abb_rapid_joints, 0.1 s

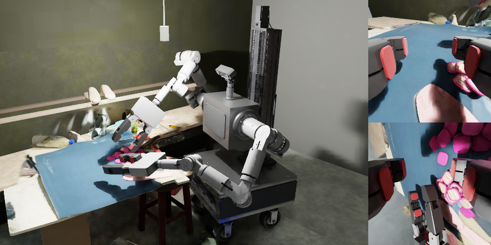R joints 58 102 122 88 123 -29 -22, 672 -132 110, 68 7 -73, -72 -8 -69, 106. L joints -125 -71 145 -103 -27 30 -16, 754 -5 68, 60 -77 -23, -79 -61 0, 106. Torso joints 44. Base. Camera 1000 1547 855, -36 -87 -34, -92 38 0
T_ROB_R: MoveAbsJ [58.1,101.5,121.6,88.2,123.1,-28.6,-22.4], vmax, fine, tool0;
T_ROB_R: g_MoveTo 106.0;
T_ROB_L: MoveAbsJ [-125.4,-70.5,144.7,-102.5,-27.2,30.4,-16.4], vmax, fine, tool0;
T_ROB_L: g_MoveTo 106.0;
Set_torso [44.2];
Set_base [0.0,0.0,0.0];

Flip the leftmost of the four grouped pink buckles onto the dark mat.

T_ROB_R: MoveAbsJ [57.2,100.9,122.3,88.3,121.1,-28.8,-21.3], vmax, fine, tool0;
Set_base [0.0,-0.1,0.0];
